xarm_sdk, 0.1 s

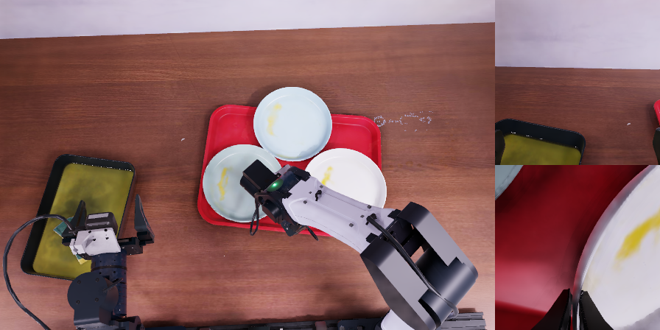R 260 -118 40, 22 -40 -89, 45 -77 45, 4. L 244 268 182, 99 8 -7, 8 -100 -1, 96. Camera 29 28 902, 37 -1 -93, -4 -100 0
right.set_servo_cartesian([259.6, -118.0, 40.1, 153.0, 0.6, 29.9])
right.set_gripper_position(36)
left.set_servo_cartesian([244.5, 268.0, 181.7, -170.9, -85.8, -4.4])
left.set_gripper_position(850)

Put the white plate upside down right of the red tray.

right.set_servo_cartesian([278.1, -135.1, 78.8, 156.6, -10.2, 24.9])
right.set_gripper_position(0)
left.set_servo_cartesian([244.5, 268.0, 181.9, -170.9, -85.8, -4.4])
